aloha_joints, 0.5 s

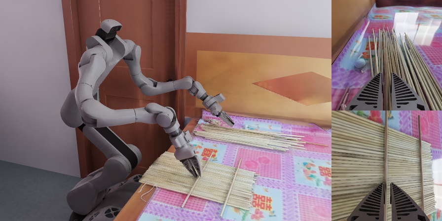R joints -27 -55 -42 -111 -23 -38 57, 575 -231 38, 43 15 -89, 90 -3 43, 16. L joints 50 23 -13 -102 -13 55 -17, 640 406 61, 77 -4 -64, -5 -100 1, 23. Base. Camera 880 -1522 847, -32 88 -34, 94 34 0
[0.868, 0.407, -0.231, -1.772, -0.220, 0.957, -0.301, 0.19, -0.469, -0.965, -0.732, -1.937, -0.406, -0.663, 0.987, 0.13, 0.000, 0.000, 0.000]

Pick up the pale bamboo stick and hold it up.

[0.862, 0.410, -0.217, -1.702, -0.215, 0.889, -0.309, 0.20, -0.461, -1.016, -0.695, -2.036, -0.388, -0.708, 1.050, 0.14, 0.000, 0.000, 0.000]
